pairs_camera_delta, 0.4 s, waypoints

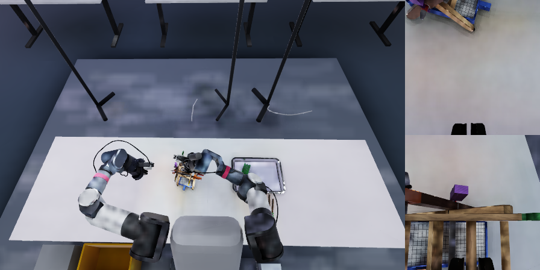R -94 175 1302, -42 16 89, 25 -92 29, 9. L -339 226 1255, 43 48 77, -1 85 -53, 0. Camera 1400, -1 -53 -85

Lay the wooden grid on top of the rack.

R: position x=+1 y=-5 z=+4 rotation rx=-0.1 ry=+0.1 rz=+0.1 grip=-9 | L: position x=+0 y=+0 z=+0
